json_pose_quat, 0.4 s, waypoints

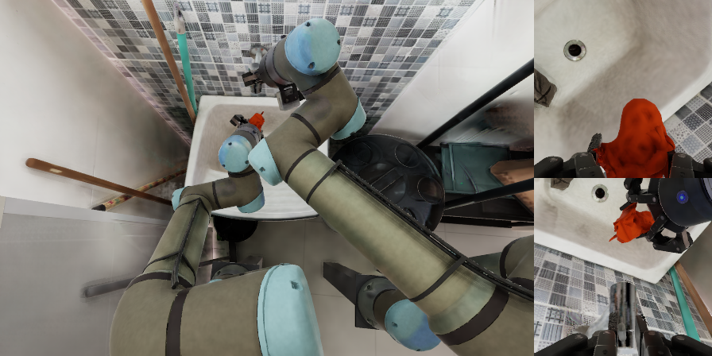R 579 180 319, 39 38 -84, -48 86 17, 18. L 529 212 117, 60 1 -80, 51 77 38, 54. Camera 176 102 909, 22 6 -97, 8 -100 -4
{"right": {"position": [0.579, 0.180, 0.319], "rotation": [0.242, -0.218, 0.934, 0.146], "gripper": 0.018}, "left": {"position": [0.529, 0.212, 0.117], "rotation": [0.294, 0.322, 0.893, 0.109], "gripper": 0.054}}

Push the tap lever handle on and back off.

{"right": {"position": [0.576, 0.190, 0.322], "rotation": [0.247, -0.165, 0.948, 0.109]}, "left": {"rotation": [0.294, 0.323, 0.893, 0.109], "gripper": 0.014}}
